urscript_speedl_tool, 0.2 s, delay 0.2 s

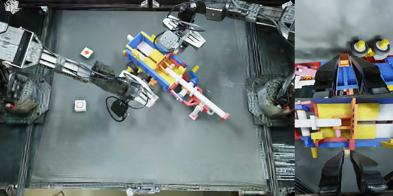R 108 862 506, -17 97 -19, -74 0 67, 10. L 9 926 396, 32 87 37, -74 -1 67, 18. Camera 993, 0 93 35, 100 0 0

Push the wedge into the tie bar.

speedl(in_tool([0.001, 0.002, 0.006, -0.01, -0.03, 0.01]), a=5) # right
rq_move(255) # right
speedl(in_tool([0.000, 0.000, 0.000, 0.00, 0.00, 0.00]), a=5) # left
rq_move(255) # left
